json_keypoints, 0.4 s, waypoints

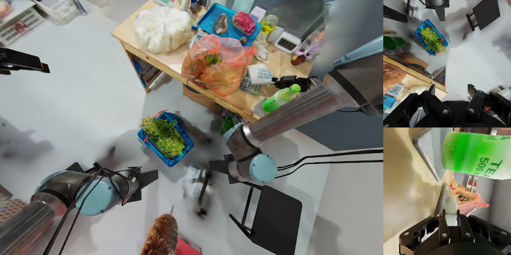R 449 -571 61, 43 87 -23, -15 31 94, 31. L 370 378 346, 48 0 -88, 2 100 1, 88. Camera 70 1 650, 26 -10 -96, -15 -99 6
{"right": {"points": [397.2, -675.8, 87.9, 452.8, -579.1, 36.8, 445.4, -563.0, 85.0]}, "left": {"points": [312.1, 378.2, 451.3, 371.1, 432.1, 347.0, 368.7, 324.6, 345.4]}}

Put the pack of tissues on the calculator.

{"right": {"points": [397.9, -675.6, 83.3, 455.4, -583.0, 19.2, 444.0, -558.4, 94.1]}}
